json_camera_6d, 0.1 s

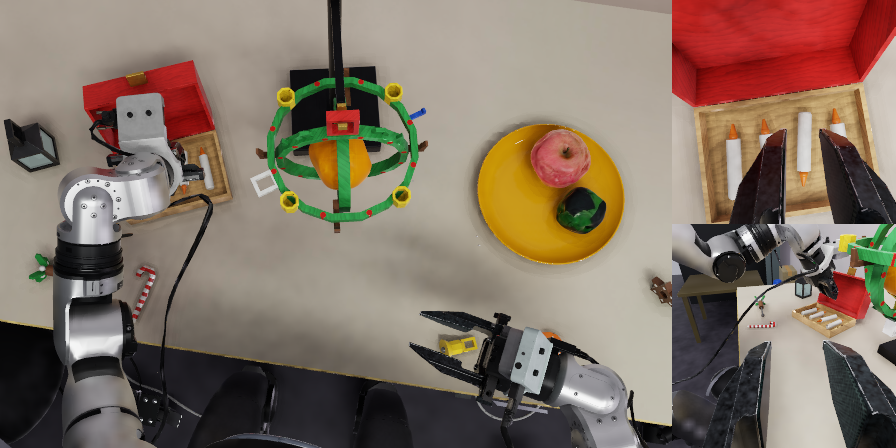R 90 109 639, -94 -34 8, 35 -91 23, 29. L -211 -91 799, -7 -36 93, 99 -11 3, 18. Camera 828, 0 -24 -97
{"right": {"position": [0.090, 0.109, 0.639], "rotation": [0.005, -0.241, -0.970, 0.346, -0.910, 0.228], "gripper": 0.029}, "left": {"position": [-0.211, -0.091, 0.799], "rotation": [-0.093, -0.928, -0.362, 0.993, -0.112, 0.031], "gripper": 0.018}}

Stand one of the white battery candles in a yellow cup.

{"right": {"position": [0.090, 0.109, 0.639], "rotation": [0.006, -0.239, -0.971, 0.346, -0.911, 0.227], "gripper": 0.028}, "left": {"position": [-0.207, -0.082, 0.808], "rotation": [-0.075, -0.948, -0.308, 0.996, -0.086, 0.022], "gripper": 0.018}}
